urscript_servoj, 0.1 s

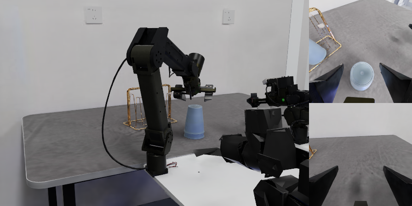R joints 2 1 1 -11 5 3, 239 -313 121, 97 -4 -24, -5 -100 -4, 94. L joints -55 72 47 -14 -12 -9, 244 17 157, 59 -51 -63, -64 -77 2, 78. Camera -806 684 449, 88 -41 -24, -42 -91 0
servoj([0.0413, 0.0184, 0.0169, -0.1886, 0.0836, 0.0574]) # right
rq_move(2) # right
servoj([-0.9671, 1.2521, 0.8245, -0.2403, -0.2096, -0.1639]) # left
rq_move(44) # left

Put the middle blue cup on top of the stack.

servoj([-0.8995, 1.2562, 0.9307, -0.3715, -0.2362, -0.2029]) # left
rq_move(43) # left
